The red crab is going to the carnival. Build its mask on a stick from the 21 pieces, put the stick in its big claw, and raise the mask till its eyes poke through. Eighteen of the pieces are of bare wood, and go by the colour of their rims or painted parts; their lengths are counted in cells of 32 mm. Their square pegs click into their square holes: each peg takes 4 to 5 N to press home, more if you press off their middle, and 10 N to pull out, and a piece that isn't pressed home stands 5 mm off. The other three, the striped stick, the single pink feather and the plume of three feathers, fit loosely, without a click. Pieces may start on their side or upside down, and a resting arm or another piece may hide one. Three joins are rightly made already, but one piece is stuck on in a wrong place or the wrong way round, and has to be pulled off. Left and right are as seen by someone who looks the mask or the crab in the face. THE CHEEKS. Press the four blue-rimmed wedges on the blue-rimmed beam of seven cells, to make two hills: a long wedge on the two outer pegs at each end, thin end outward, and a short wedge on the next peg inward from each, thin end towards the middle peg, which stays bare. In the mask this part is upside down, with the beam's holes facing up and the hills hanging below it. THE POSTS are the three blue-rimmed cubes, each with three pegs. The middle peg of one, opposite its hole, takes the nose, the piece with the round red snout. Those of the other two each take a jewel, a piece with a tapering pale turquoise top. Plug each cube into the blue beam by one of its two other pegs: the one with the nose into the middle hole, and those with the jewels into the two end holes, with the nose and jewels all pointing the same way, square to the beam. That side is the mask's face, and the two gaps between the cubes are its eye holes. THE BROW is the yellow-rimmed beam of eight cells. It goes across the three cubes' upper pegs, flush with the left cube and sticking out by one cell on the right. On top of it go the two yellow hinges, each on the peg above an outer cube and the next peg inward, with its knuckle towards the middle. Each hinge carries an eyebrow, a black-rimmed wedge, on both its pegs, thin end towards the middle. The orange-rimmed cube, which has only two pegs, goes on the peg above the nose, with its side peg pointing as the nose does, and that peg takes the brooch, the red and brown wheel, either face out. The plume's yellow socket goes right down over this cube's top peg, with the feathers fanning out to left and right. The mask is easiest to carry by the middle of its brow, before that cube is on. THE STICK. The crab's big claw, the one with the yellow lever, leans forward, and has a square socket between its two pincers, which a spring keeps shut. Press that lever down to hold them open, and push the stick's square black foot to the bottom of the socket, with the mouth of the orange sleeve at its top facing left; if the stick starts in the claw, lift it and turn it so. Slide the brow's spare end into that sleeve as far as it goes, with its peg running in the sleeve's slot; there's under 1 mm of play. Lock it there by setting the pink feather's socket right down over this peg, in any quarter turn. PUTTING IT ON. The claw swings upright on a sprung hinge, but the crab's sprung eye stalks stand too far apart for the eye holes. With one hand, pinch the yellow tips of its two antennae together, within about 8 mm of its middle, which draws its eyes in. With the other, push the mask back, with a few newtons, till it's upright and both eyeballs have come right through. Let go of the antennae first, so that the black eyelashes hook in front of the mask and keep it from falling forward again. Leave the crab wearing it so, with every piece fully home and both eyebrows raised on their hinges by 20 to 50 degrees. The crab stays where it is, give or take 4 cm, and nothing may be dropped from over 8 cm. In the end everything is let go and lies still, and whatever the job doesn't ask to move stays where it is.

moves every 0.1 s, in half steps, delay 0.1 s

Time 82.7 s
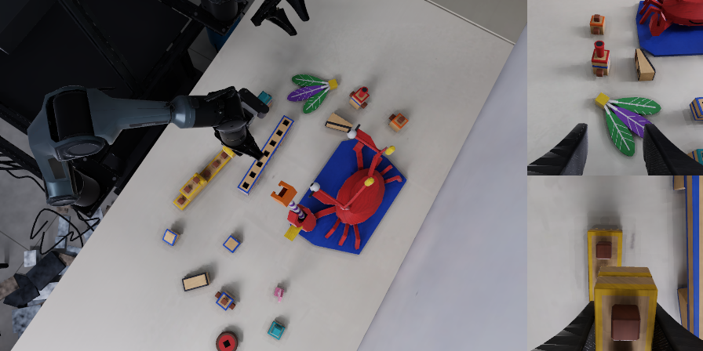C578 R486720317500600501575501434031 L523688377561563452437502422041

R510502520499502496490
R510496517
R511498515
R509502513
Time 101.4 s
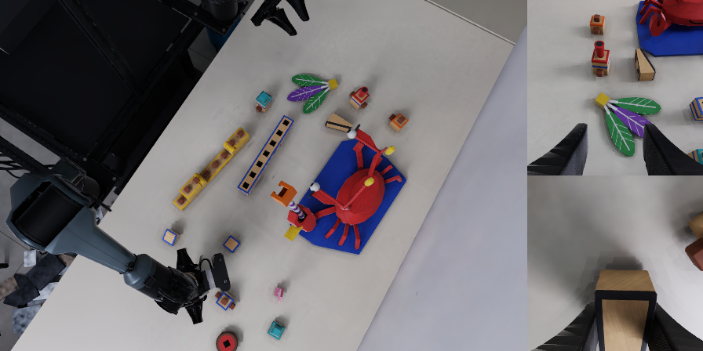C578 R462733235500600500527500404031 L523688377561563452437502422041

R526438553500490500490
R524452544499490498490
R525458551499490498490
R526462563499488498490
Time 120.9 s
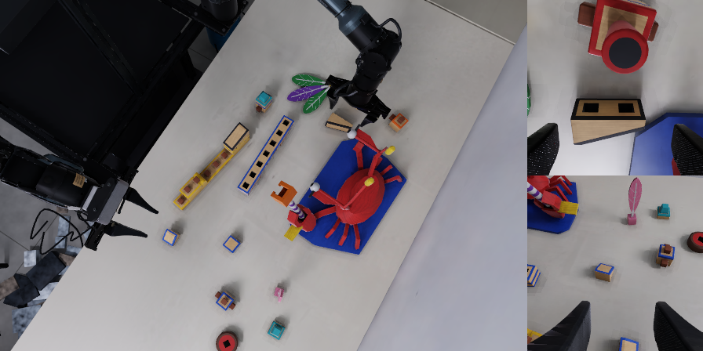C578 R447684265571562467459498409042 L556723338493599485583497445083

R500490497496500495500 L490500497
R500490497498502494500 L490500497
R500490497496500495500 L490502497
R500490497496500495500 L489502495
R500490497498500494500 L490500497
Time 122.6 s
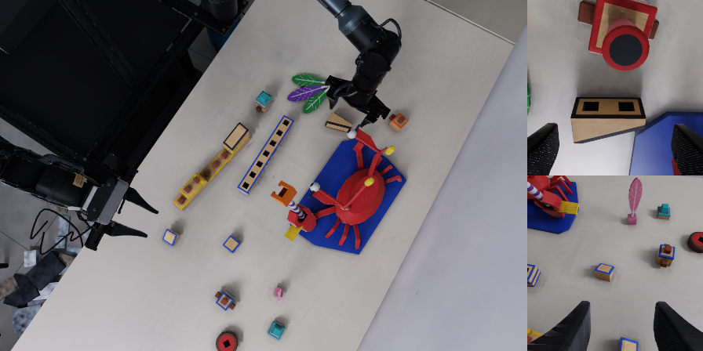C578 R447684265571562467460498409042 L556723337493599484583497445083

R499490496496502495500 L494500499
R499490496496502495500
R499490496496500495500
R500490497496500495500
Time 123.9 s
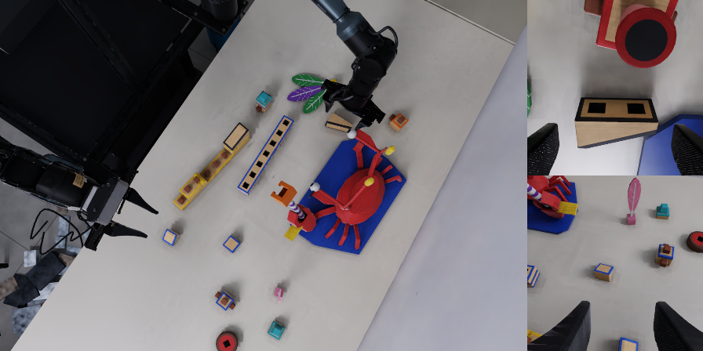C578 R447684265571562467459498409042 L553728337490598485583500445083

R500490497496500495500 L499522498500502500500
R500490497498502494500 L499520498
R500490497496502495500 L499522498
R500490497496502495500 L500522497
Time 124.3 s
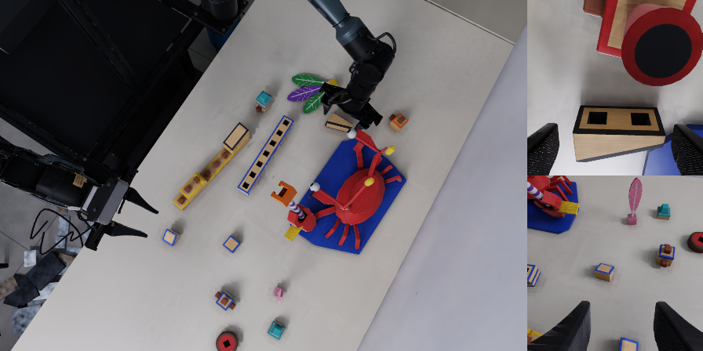C578 R447684265571562467459498409042 L553731336490598486583501445083

R499490496496502495500 L502518499
R499490496496500495500 L500516500
R499490496496500495500 L500514500
R500490497498500494500 L500512500
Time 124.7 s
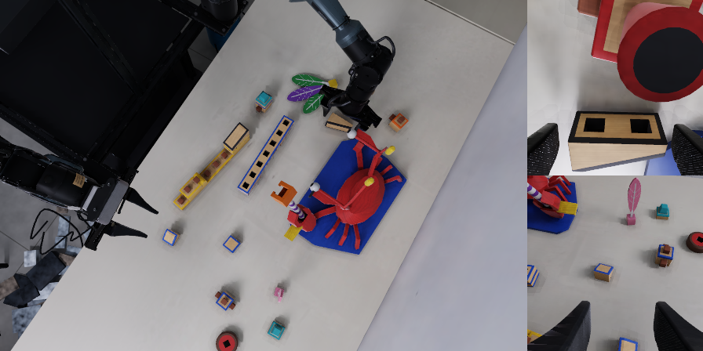C578 R447684265571562467460498409042 L553733336490598486583501445083

R500490497498502494500 L500508500
R500490497498502494500 L500506500500502497460
R500490497496502495500 L500506500500502497460
R499490496496502495500 L501506502500502497460
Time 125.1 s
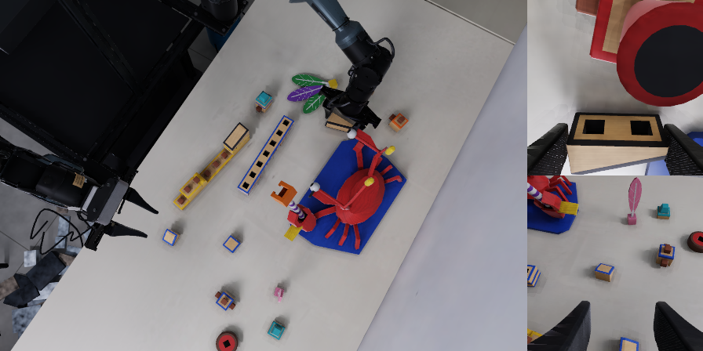C578 R447684265571562467459499409042 L553733336490598486583500444063

R499490496496502495500 L500506503500502497460
R499490496496500495500 L502506503500502497460
R500490497496500495500 L502506503500502497460
R500490497496500495500 L502506503
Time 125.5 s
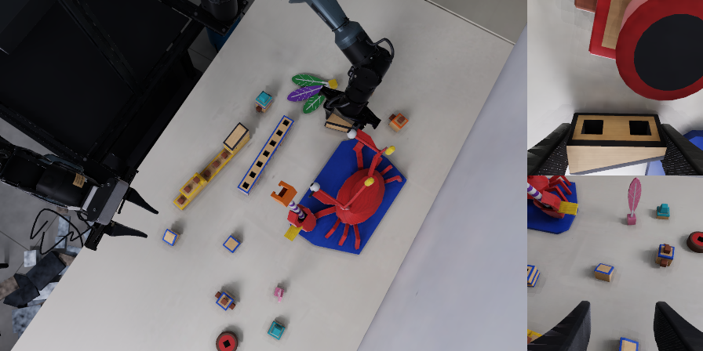C578 R447684265571562467459498409042 L553733336490598486583500444063

R500490497498502494500 L502506503
R500490497498502494500 L502506503
R500490497498502494500 L502504503
R499490496496502495500 L502506503
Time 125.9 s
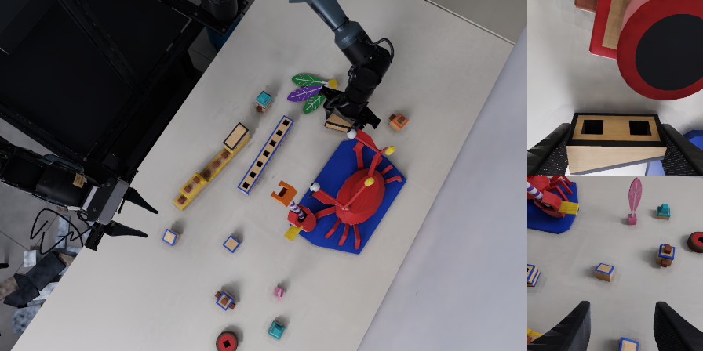C578 R447684265571562467459498409042 L553733336490598485583500444063

R499490496496502495500 L502504503
R499490496496502495500 L501504502
R500490497496500495500 L501506502
R500490497496500495500 L502504503
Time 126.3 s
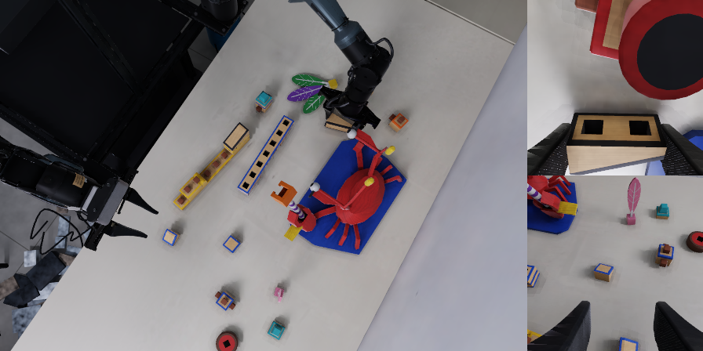C578 R447684265571562467459498409042 L553733336490598485583500444063

R500490497496500495500 L501504502
R500490497496500495500 L501504502
R500490497498500494500 L501504502
R500490497498502494500 L501504502
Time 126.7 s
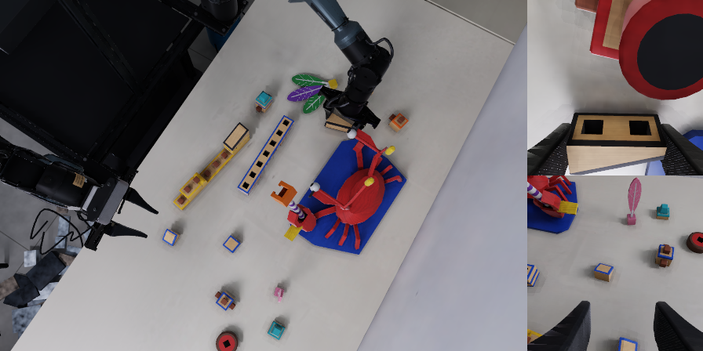C578 R447684265571562467460498409042 L553733336490598485583500444063

R500490497498502494500 L501504502
R500490497498502494500 L501504502
R500490497496500495500 L501504502
R499490496496500495500 L501504502
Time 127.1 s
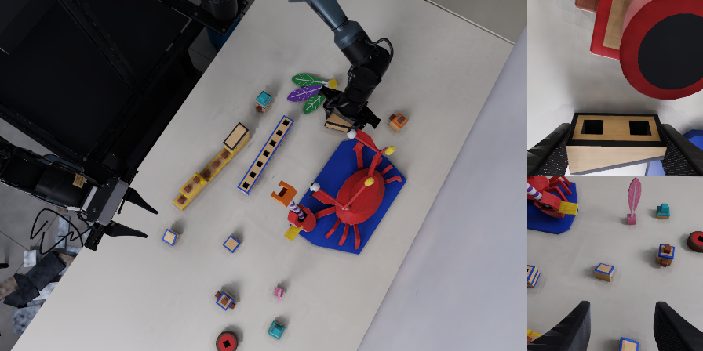C578 R447684265571562467459499409042 L553733336491598485583500444063

R500490497496500495500
R500490497496502495500 L501500502
R500490497496502495500 L501490502
R499490496498502494500 L501480502
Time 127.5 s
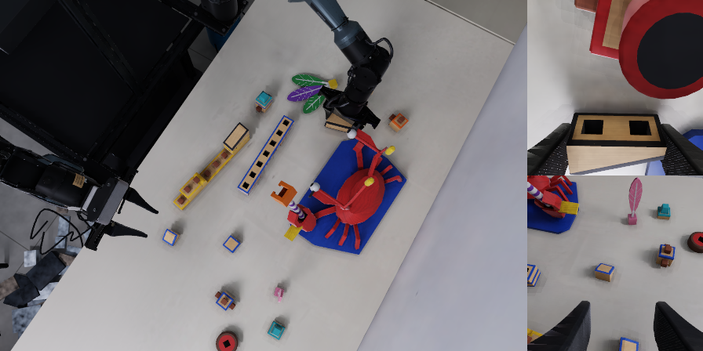C578 R447684265571562467459499409042 L553733336491598485583499444063

R499490496496502495500 L497456502
R500490497496500495500 L494434502497502500490
R500490497498502494500 L486410501492502496490
R500490497496502495500 L476394498487502495490
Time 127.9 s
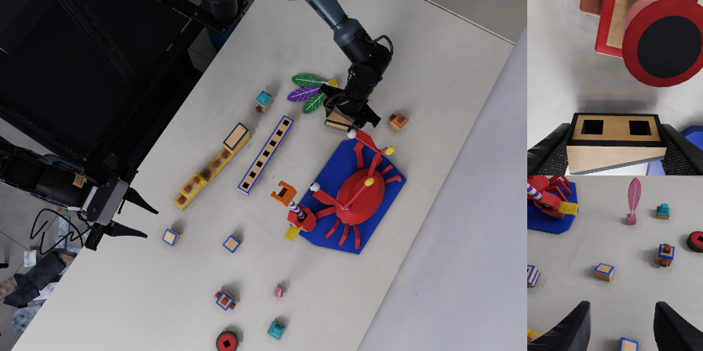C578 R447684265571562467459499409042 L553730336492599486582499443063

R500490497496500495500 L473404497488502497490
R499490496496502495500 L462410498486502498490
R499490496496500495500 L450412499483504497490
R500490497498502494500 L448412500480504497490
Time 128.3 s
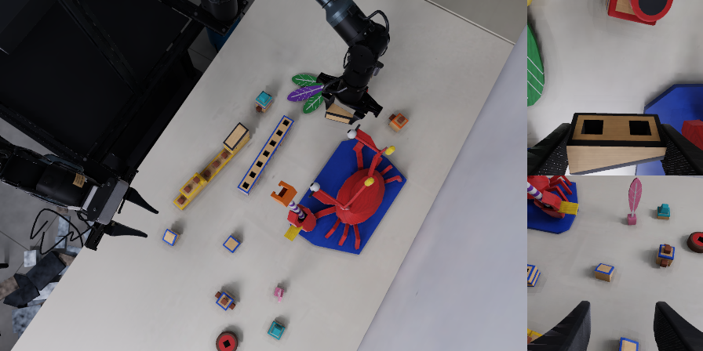C578 R447684265571562467459498409042 L548716337496598479581491442063

R502488499498500494500 L446410497478504496490
R507488503501500494500 L444410494477506495490
R510488503502498496500 L444414491477506495490
R524482512509494499500 L440418484472506495490
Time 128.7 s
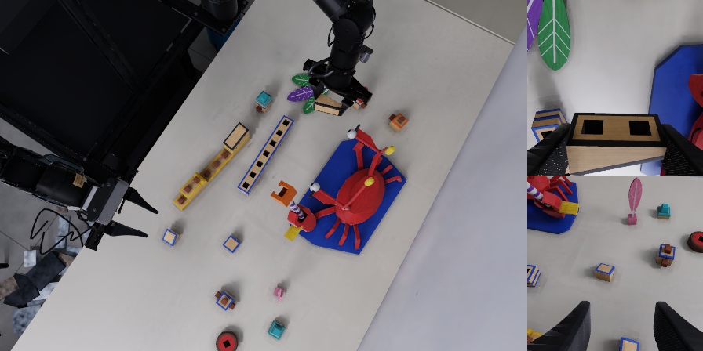C578 R447684266571562468459499409042 L541706337497596471579484441063

R538480522516490501500 L433422479469508498490
R542480524518490502500 L435428478470508497490
R549482531521486502500 L433436465467510499490
R555482539526484501500 L430442454464512501490
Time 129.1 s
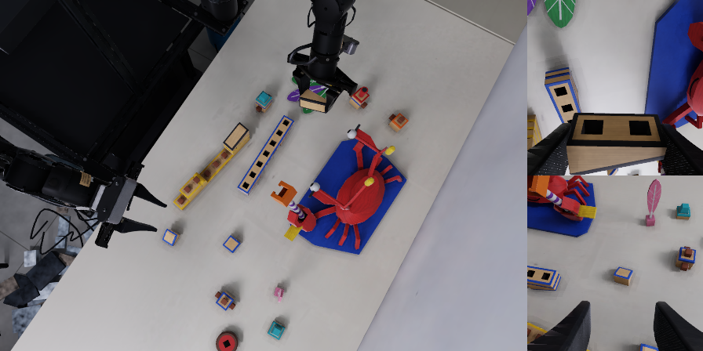C578 R452681269572566477464507407042 L531697335498591458576474440063

R551482537524484502500 L437450454468510503490
R554482540524484502509 L437454447465510506490
R558484542526482501509 L437456439463508507490
R552486539523484501505 L442460440466508507490
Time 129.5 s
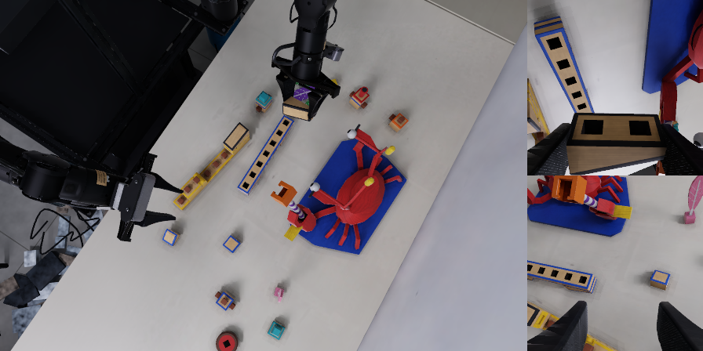C578 R461679275572569493472520406048 L521693328494583445573466440063

R552488541524482500500 L443462435464504508490
R554490545526482501500 L441464432463502510490
R550490543524482500500 L447464437464502508490
R555490546527482500500 L450466437465498510490
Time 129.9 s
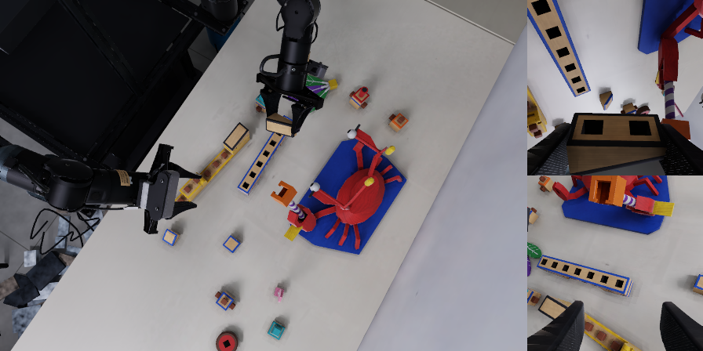C578 R472679283570571513481535408051 L511691317488571431573459445063

R562494552532480499500 L452470436465494510490
R546494541524484500500 L465474451474494509490
R549496541526484499500 L478478466482496506490
R551496544528484497500 L488480479488498504490
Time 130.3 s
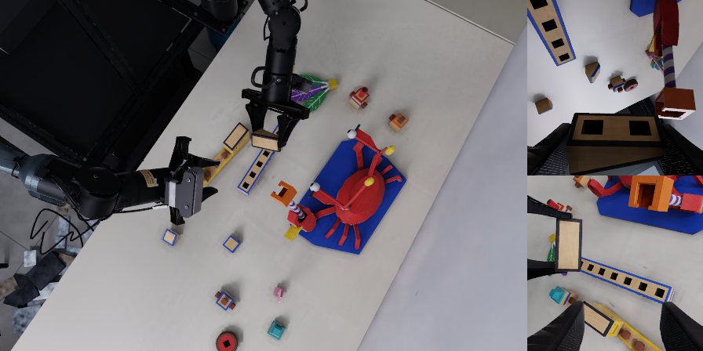C578 R480679289568568528488548413051 L505690310488562422575454452063

R544496537525486497500 L491482484491500504490
R541494532522488496500 L492482489492500506490
R537494530519490496500 L494480492494500505490
R535494529516490496500 L493480493494500505490
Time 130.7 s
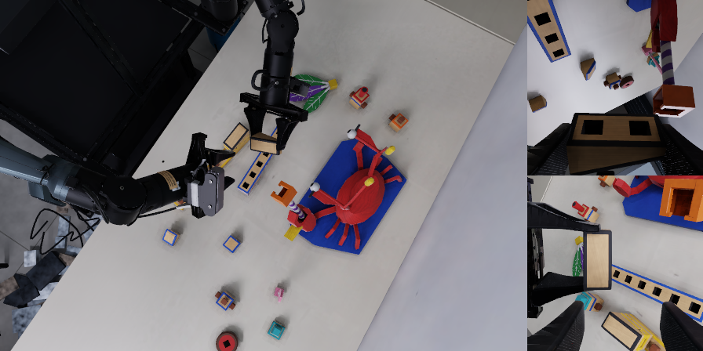C578 R487680294566563541493559420051 L505690308489560421576454454063

R529494526515492497500 L493480493495500504490
R520494518510494497500 L493480493495502504490
R515494514508494497500 L493478493494502505490
R512496513505496496500 L494478495494502505490
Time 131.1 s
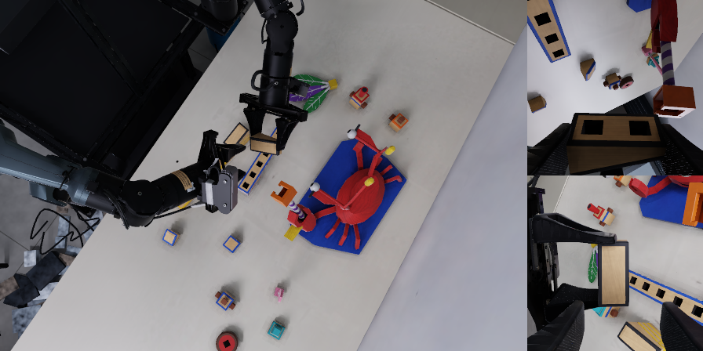C578 R492680297565559548496566425051 L504691308489560421576453455063

R513498515505496496500 L495478494495500504490
R513498515 L495478494495500504490
R515498511 L495478494494500505490
R513498508 L495478494494502505490
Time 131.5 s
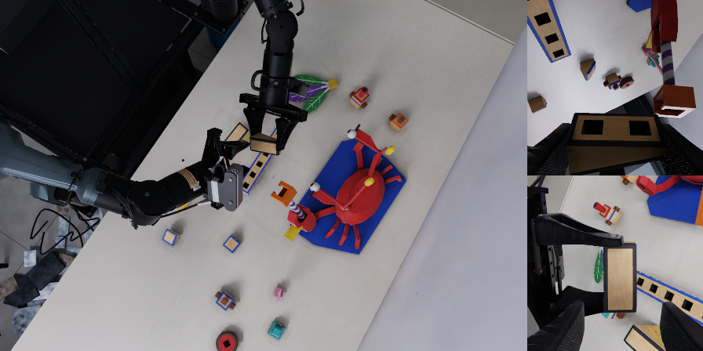C578 R494681299565557550497568426051 L504691308489560421576453454063

R511498505 L494478495495502504490
R508496501 L495478494495500504490
R506494498 L495478494495500504490
R506494498 L495478494494502505490
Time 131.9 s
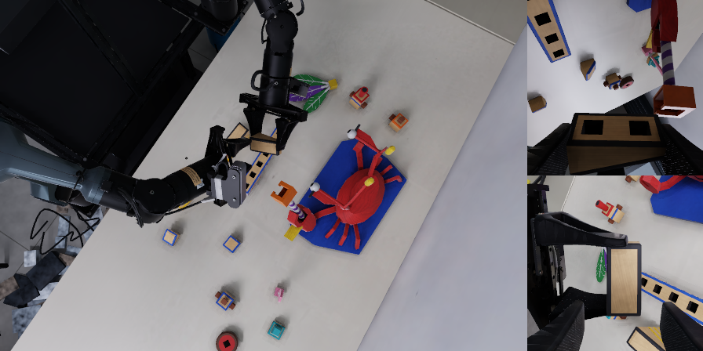C578 R495682301564557551497568427051 L504691308489560421576453454063

R503494498 L495478494494502505490
R503494498 L495478494494502505490
R503492498 L498478494495500504490
R503492498 L498478494495500504490
R502494499 L498478494494500505490
R503494500 L495478494494500505490
R502494499 L495478494495500504490
R503494498 L496478495495500504490
R503494498 L495478494494502505490
R502494499 L495478494494502505490
R502494499 L495478494494500505490
R503494498 L498478494495500504490
R503494498 L498478494495500504490
R502494499 L495478494494500505490
R502494499 L495478494494502505490
R503494498 L495478494495502504490
R503494498 L495478494495500504490
R502494499 L498478494495500504490
R502494499 L495478494494500505490
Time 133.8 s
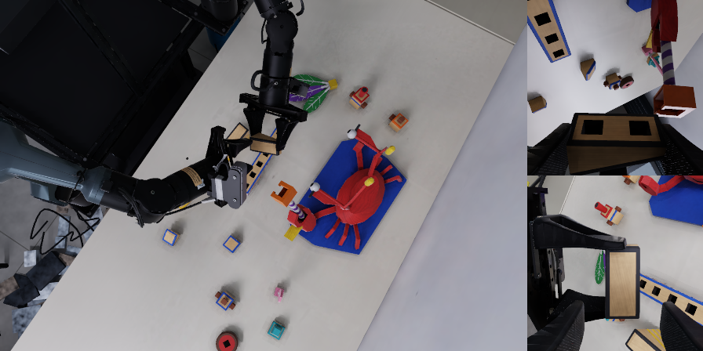C578 R495682300565557551498568427051 L504691308489560421576453454063

R503494498 L495478494494502505490
R503494498 L495478494494502505490
R503494498 L495478494494500505490
R502494499 L498478494495500504490
R502494499 L496478495495500504490
R502494499 L495478494494500505490
R502494499 L495478494495502504490
R503494498 L495478494495502504490
R503494498 L495478494494500505490
R502494499 L495478494494500505490
R502494499 L495478494494500505490
R502496499 L495478494494500505490
R502496499 L495478494494502505490
R502494499 L495478494495502504490
R502494499 L495478494495502504490
R502494499 L498478494495500504490
R501502502503500498500 L498478494495500504490
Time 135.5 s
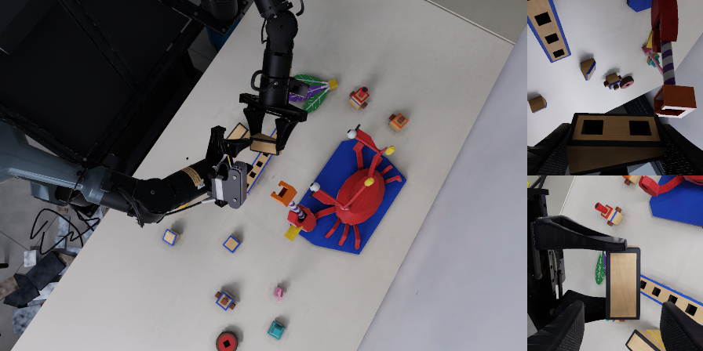C578 R495681300565557551498568426051 L504691308489560421576453454063

R502508503505500496500 L497478492494500505490
R508520511505498494500 L495476494494500505490
R513532518506498495500 L495478494494502505490
R522532521 L495478494494500505490
